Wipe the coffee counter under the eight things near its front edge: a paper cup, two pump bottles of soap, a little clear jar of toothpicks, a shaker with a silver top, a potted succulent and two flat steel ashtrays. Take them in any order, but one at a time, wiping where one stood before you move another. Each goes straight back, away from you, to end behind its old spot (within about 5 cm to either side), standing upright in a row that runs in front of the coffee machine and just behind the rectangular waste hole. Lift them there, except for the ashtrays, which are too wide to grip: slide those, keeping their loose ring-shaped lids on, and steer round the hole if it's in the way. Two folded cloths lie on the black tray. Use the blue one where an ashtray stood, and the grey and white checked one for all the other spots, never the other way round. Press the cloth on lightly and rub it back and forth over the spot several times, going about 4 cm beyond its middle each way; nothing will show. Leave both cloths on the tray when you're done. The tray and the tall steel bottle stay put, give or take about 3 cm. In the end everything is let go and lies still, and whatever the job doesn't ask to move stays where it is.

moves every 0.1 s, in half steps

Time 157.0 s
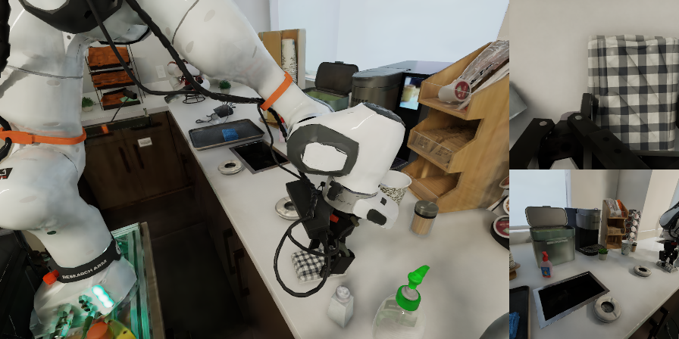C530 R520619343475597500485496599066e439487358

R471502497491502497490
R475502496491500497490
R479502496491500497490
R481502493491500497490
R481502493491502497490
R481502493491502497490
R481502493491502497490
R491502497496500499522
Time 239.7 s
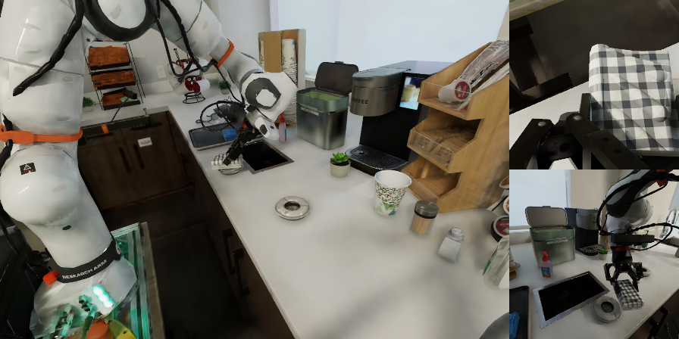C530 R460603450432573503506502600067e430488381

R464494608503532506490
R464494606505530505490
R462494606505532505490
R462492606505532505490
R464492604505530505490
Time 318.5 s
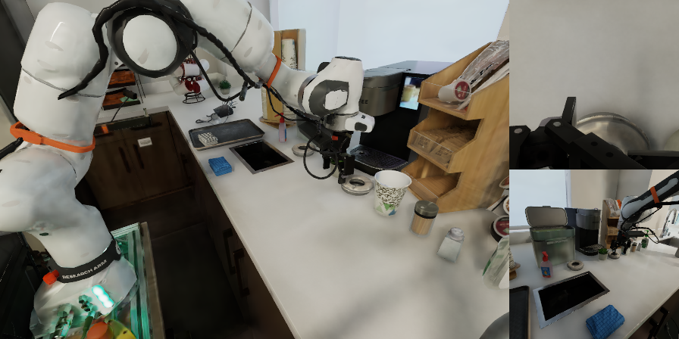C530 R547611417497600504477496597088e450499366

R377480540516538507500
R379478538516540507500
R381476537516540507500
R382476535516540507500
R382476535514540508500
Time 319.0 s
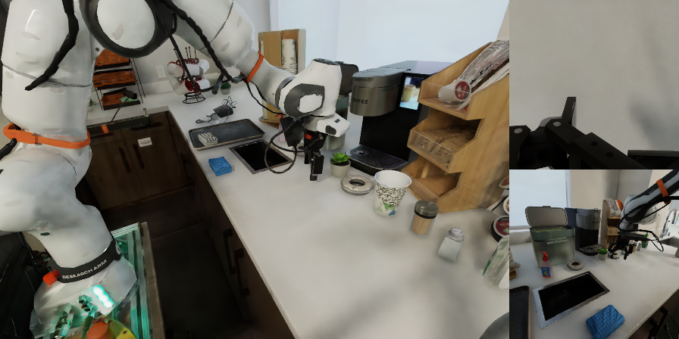C530 R530611426492599512501488599088e443491366

R382476533514540508500
R382478533512540508500
R384478533512540508500
R386478530512540508500
R385480528512540510500
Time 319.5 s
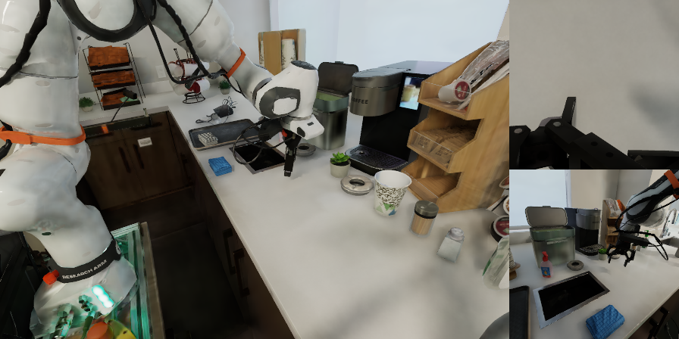C530 R514610436488597520525483595088e435486367

R387480526510540510500
R389480526510540510500
R391480525508540511500
R391482525508540511500
R390484523508540513500
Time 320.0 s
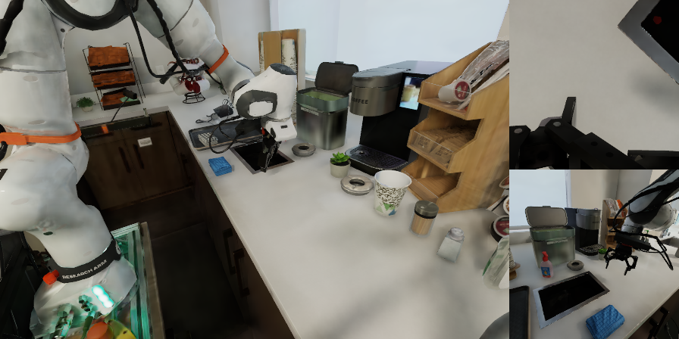C530 R499609444484595528546482587088e428482367

R392484521508540513500
R394486519506540513500
R396486518506540513500
R398486518504540513500
R397486516504542513500
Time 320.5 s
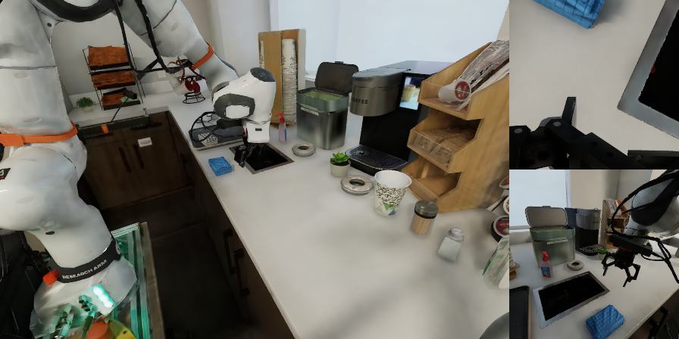C530 R480608454479591537567486573088e421479368

R399488516502542514500
R401490513503542516500
R408490510502542514500
R419492502502538512500
R432494496500534510500
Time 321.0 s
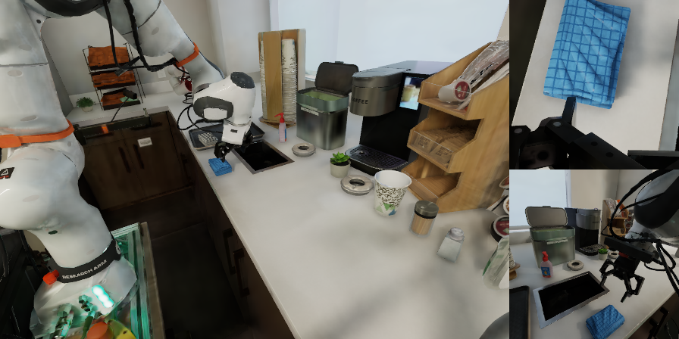C530 R464607463476587544583494556088e415477370

R454494484499524504500
R464494480498522502500
R470496479498520502500
R470496481498520502500
R470496481498518500500
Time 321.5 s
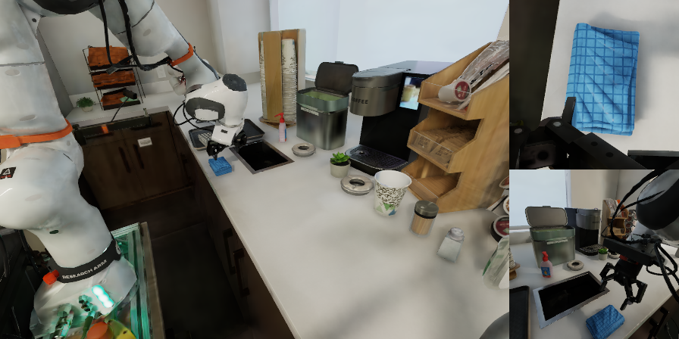C530 R458607465475585547588499548088e413476370

R472496481500516498500
R474496478500516498500
R473498476498516498500
R475498476498516498500
R481498473497514496500
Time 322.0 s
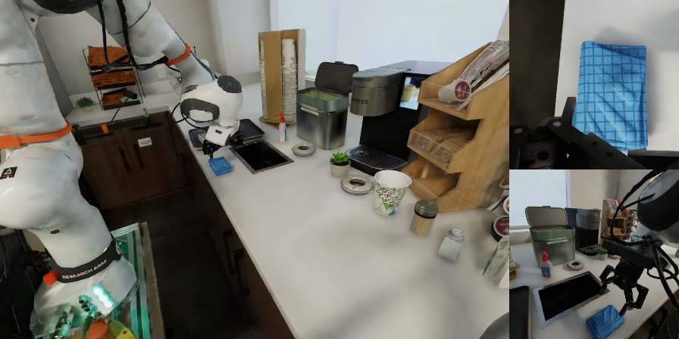C530 R454607468475584548590502543088e412476370

R487498472497510496500
R492498469497508494500
R494498467497508494500
R494498467497508494500
R494498467497508494500
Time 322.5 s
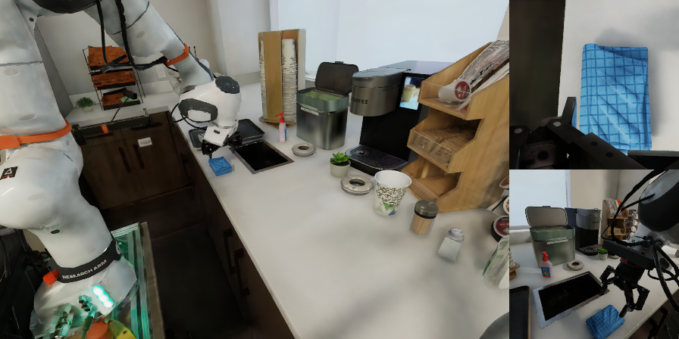C530 R454607467476584549591502541088e411476370

R493498471497506494500
R494496477499504496500
R497496484
R501498492
R504500497
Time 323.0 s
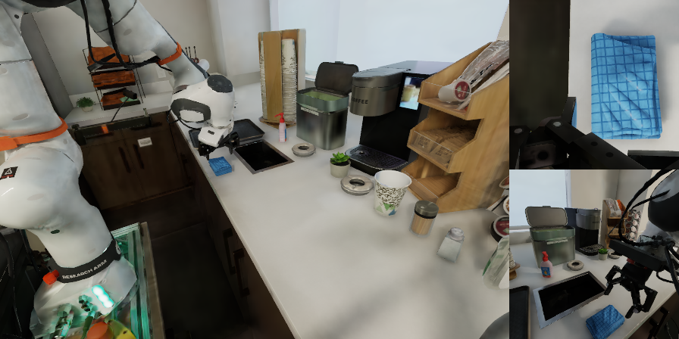C530 R452606463479585549592500539088e406474368

R504504501
R503504506
R503504506
R501504506
R501504506
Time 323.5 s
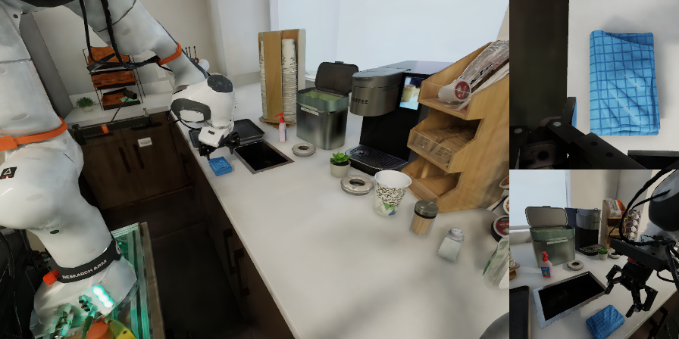C530 R453606463480585549592500539088e406474368

R499504506
R499504506
R501502506
R503500508
R503498508
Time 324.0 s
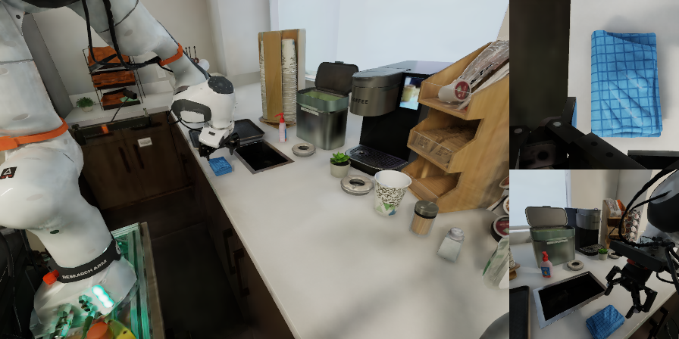C530 R453607463479585549592500539088e407474368

R503498506
hold
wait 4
R494518509
R491534516
R488544524
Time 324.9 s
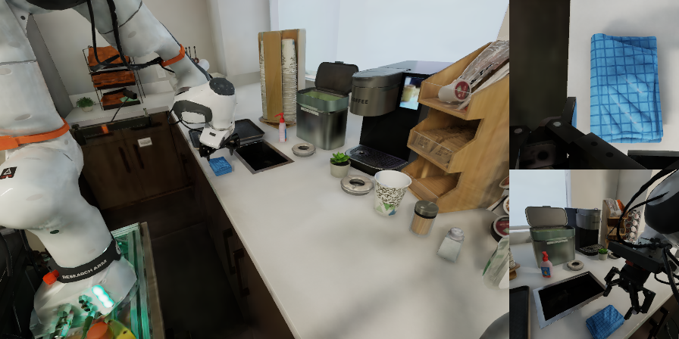C530 R452608465478584549592501540088e409475369

R494540521
R496538523
R498532523
R496528523
R496524521
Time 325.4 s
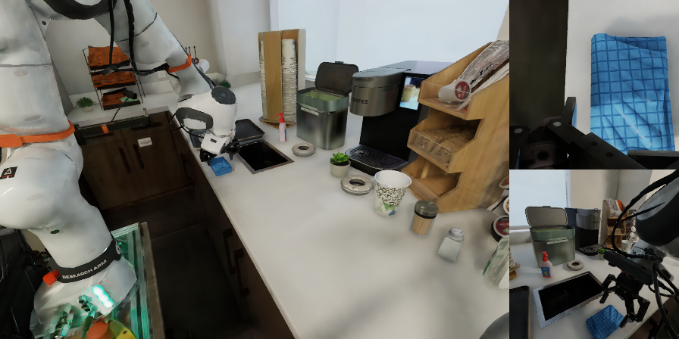C530 R451614467477584549592502540088e415478372

R495522519
R497522517
R497522517
R497520515
R498516513
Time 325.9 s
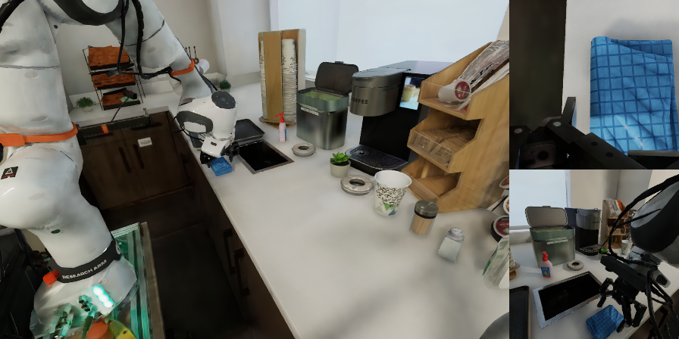C530 R450617469477584549592502540088e418479374

R500510510
R499506508
R501504506
R499502504
R499502504
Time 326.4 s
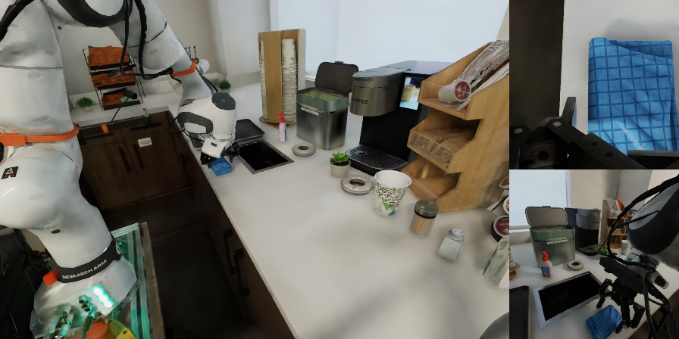C530 R450618470477584549592502540088e419480375

R499502504
hold
hold
R501502496
R503502495
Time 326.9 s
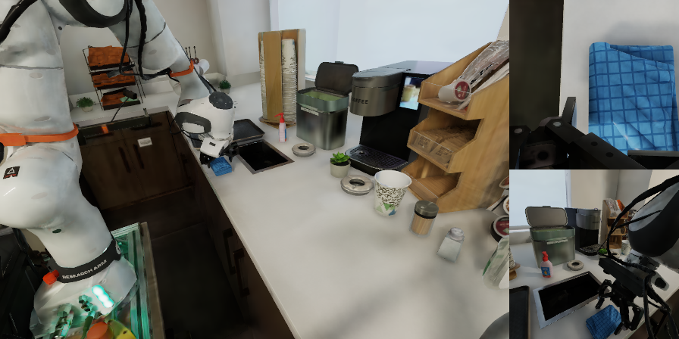C530 R450618471479584549592500540088e419480376

R501502496
hold
hold
hold
hold
R498498498498498500460
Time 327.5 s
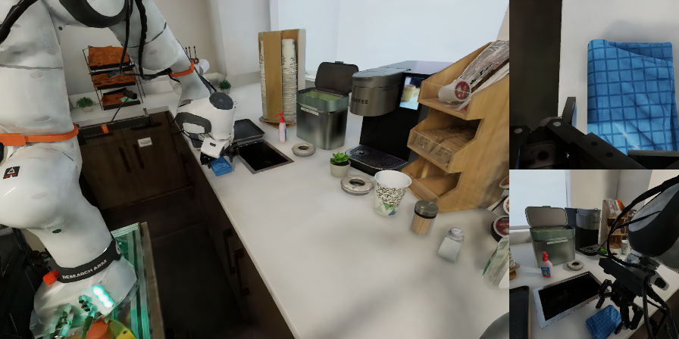C530 R450619470479585549592500539088e419480376

R500498498498498500460
R500498498498498500460
R500498498500498500460
R500498498500498500460
R500498498500498500460
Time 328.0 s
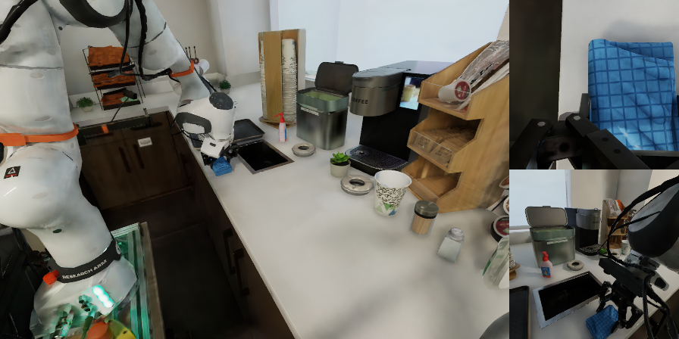C530 R450619470479585549592500539068e419480376

R500498498500498500460
hold
hold
hold
hold
R508474488500494500490
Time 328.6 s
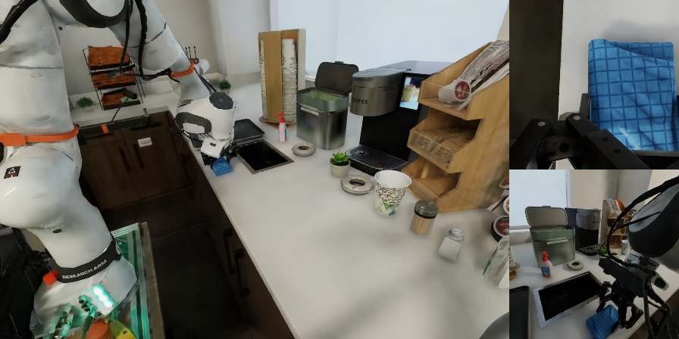C530 R450619470478585548591500541068e419480375

R517452479500486500490
R533450458500474500490
R548456441500466500490
R559472429500458500490
R562484428502454500490
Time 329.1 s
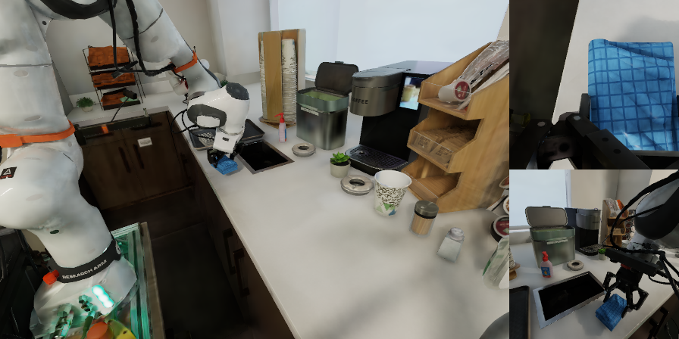C530 R456613460469585542581501558068e417478371

R563492430502450500490
R562496436504448501490
R563498442504448501490
R564502446504448501490
R566506448504448501490
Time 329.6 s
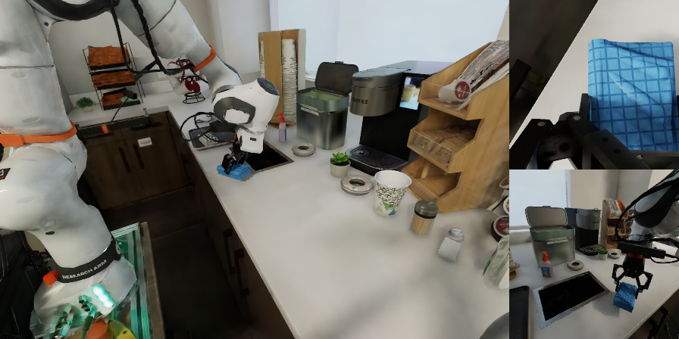C530 R466611446459586530561502579068e421479367

R566508450507446503490
R568508449507446503490
R570506449507446503490
R570506449507446503490
R571506451507446503490
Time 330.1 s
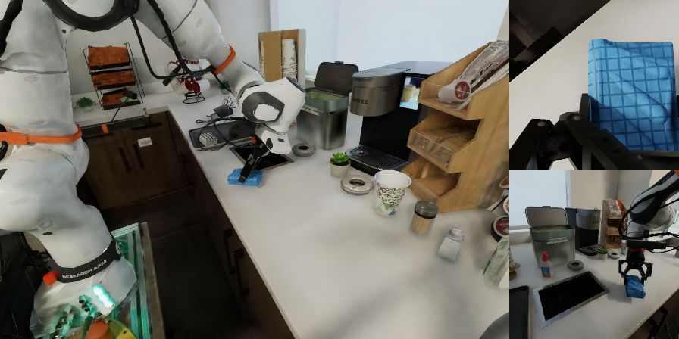C530 R478611429450586513529502596068e431483366

R571506453507446503490
R571506453507446503490
R571508453507446503490
R571508451507446503490
R573508451507446503490
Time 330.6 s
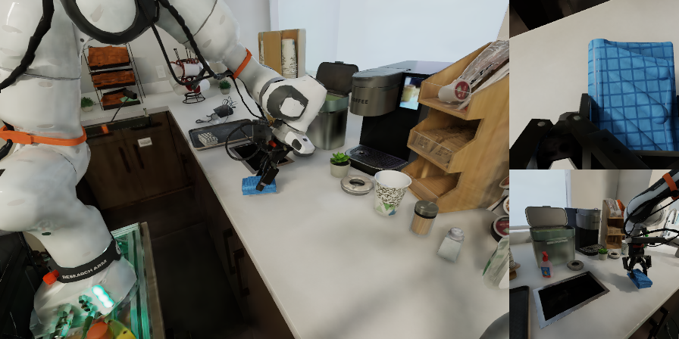C530 R489611415448585495496503600068e438488366

R573508451507446503490
R573506451507446505490
R573508451507446505490
R573508453507446505490
R571508455507448503490
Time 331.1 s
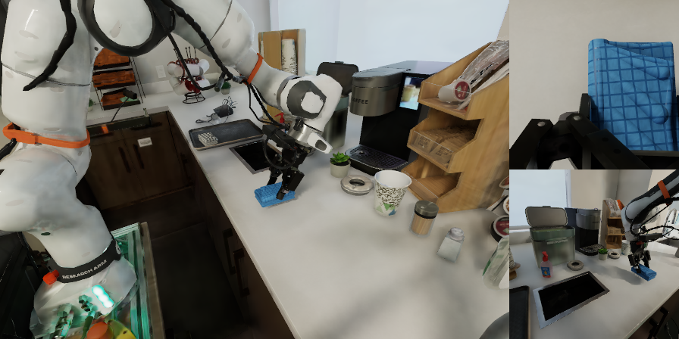C530 R500611402451585480467503594068e443492366

R554508474507460503490
R547512481507464503490
R540516487507468503490
R538518487507470503490
R535518492507474503490
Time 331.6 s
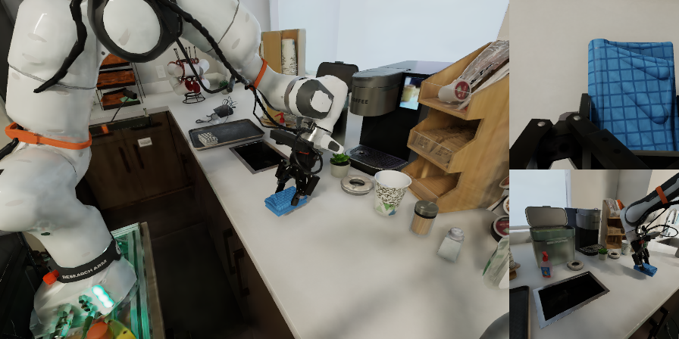C530 R508612393456584470447503585068e446494366

R529524501507480503490
R522528510507486503490
R519530515507488503490
R517532517506490501490
R518532519506492501490
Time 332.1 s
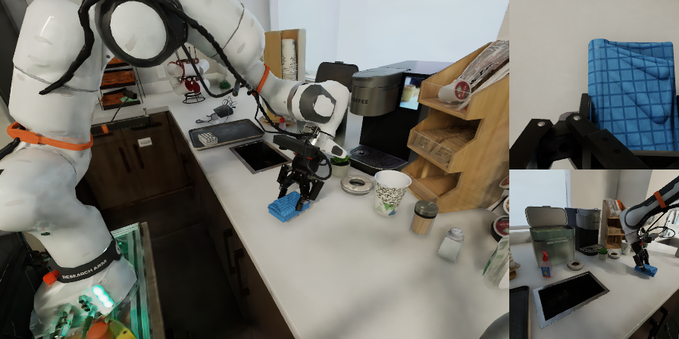C530 R510615390457584466441502581068e447496366

R518532519508492499490
R520530521508492499490
R520526523508494499490
R518520523508494499490
R519518525508494499490
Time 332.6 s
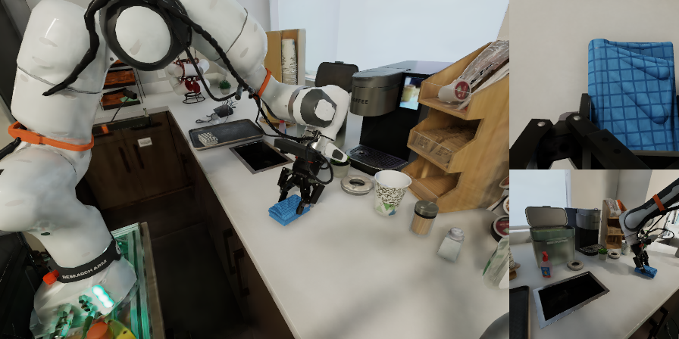C530 R510617389457583465440502580068e449497366

R517516525508494499490
R517516525508494499490
R512514524508496499490
R508510521506498499490
R503506516
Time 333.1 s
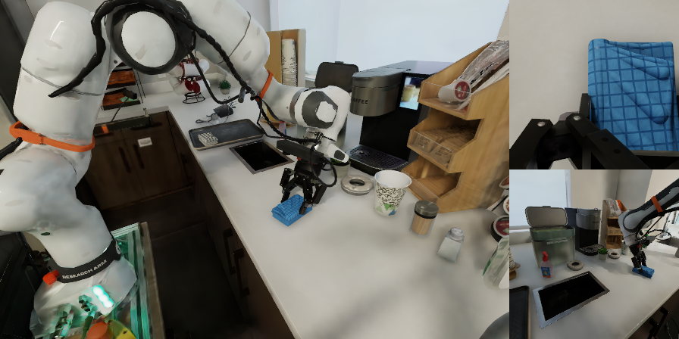C530 R512619391458584466438501578068e450499367

R500500510
R497500505
R496500503
R496500501
R496500501
R496500501
R496500501
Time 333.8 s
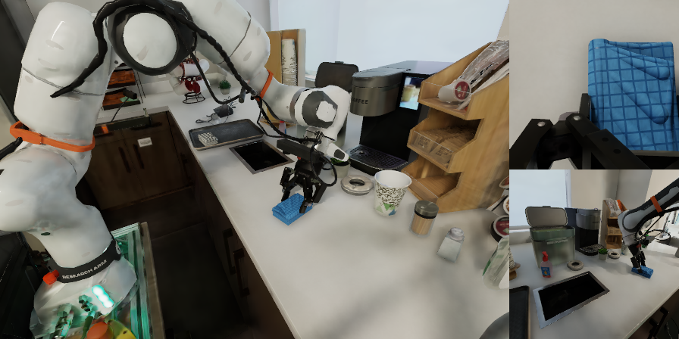C530 R512619392458585467438500578068e450499367

hold
hold
hold
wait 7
R471502485
R443504474
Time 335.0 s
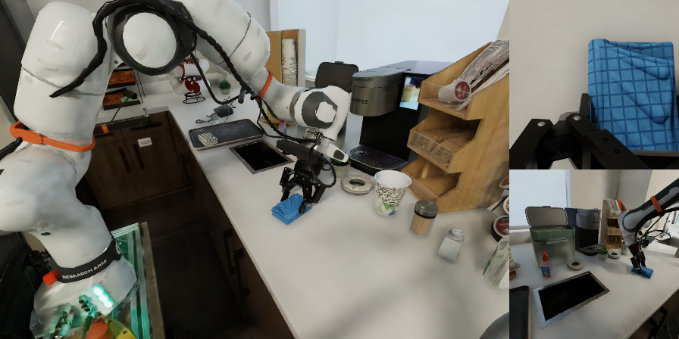C530 R511620392458585468438499579068e449498367

R432502469
R423498465
R419498466
R447508477
R478516490
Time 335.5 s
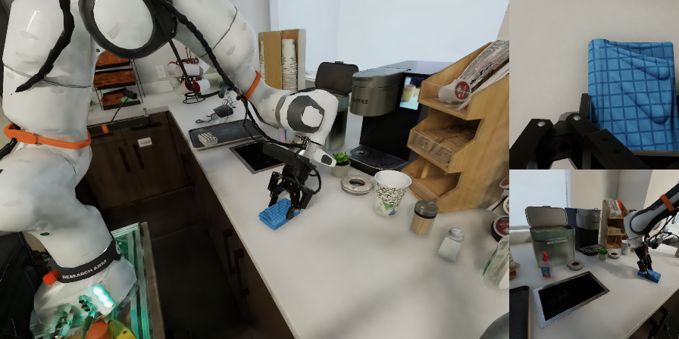C530 R502620388458585468438499579068e445493365

R520516511
R553516523
R579516535
R599516543
R608516548
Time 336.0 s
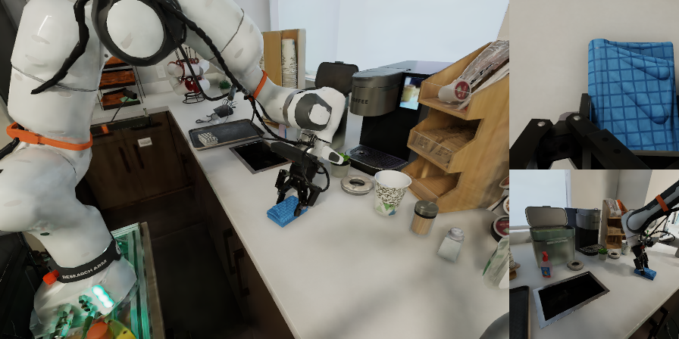C530 R510620391459586469439499579068e448497366

R610518550
R604518547496496503490
R597518542494496503490
R552508521494496503490
R511498502494496501490
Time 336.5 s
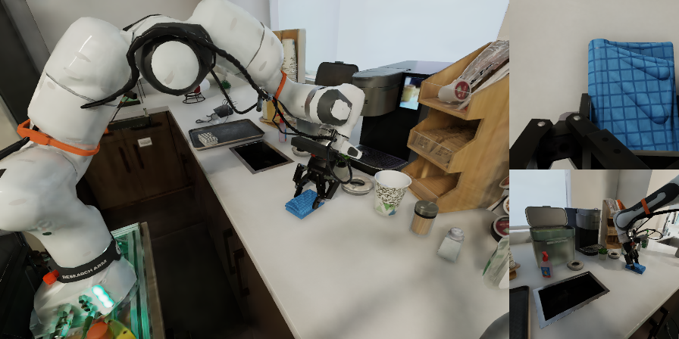C530 R523620397458585470439498579068e456507370

R469498483494496501490
R440498470494496499490
R413500458
R398500449
R387498445
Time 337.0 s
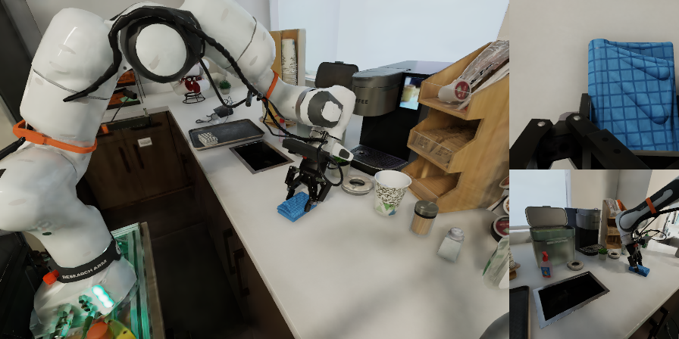C530 R515620394458585468438499578068e451501368

R382498444
R389498448
R396498453
R443508476
R487516496
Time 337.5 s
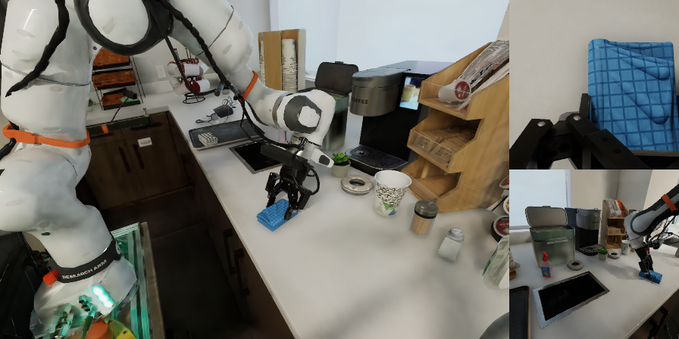C530 R501620387458585467437499577068e443492365

R533518516
R564516529
R590516539
R604516547
R608518550
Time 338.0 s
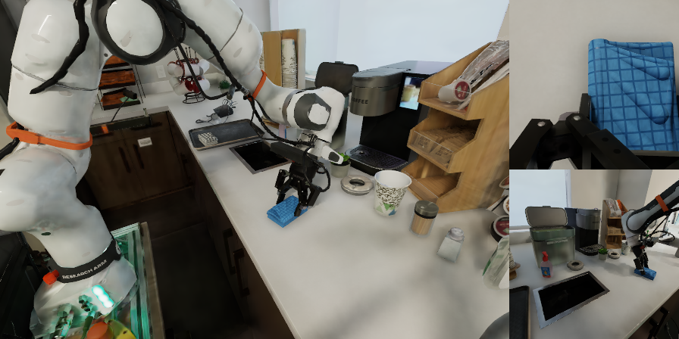C530 R510620391459586469438499578068e448496367

R610518550
R602518547
R597518542
R552508521
R511498504
